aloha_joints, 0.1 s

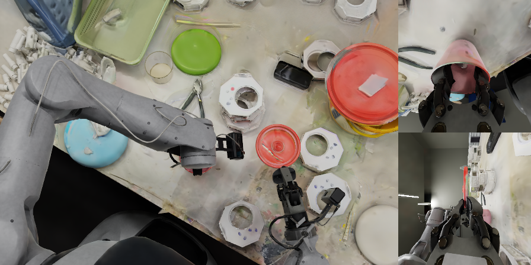R joints -88 -75 83 -86 13 -12 42, 444 -96 134, 67 74 0, 0 0 -100, 5. L joints 6 -62 20 -96 6 20 -62, 341 106 59, -1 0 -100, -76 -64 1, 46. Camera 236 20 1167, 15 11 -98, 59 -81 0
[0.097, -1.080, 0.348, -1.671, 0.098, 0.345, -1.082, 0.38, -1.534, -1.311, 1.452, -1.500, 0.234, -0.215, 0.741, 0.04]

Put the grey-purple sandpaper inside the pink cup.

[0.043, -1.049, 0.322, -1.730, 0.080, 0.361, -1.120, 0.38, -1.534, -1.311, 1.452, -1.500, 0.234, -0.215, 0.741, 0.00]
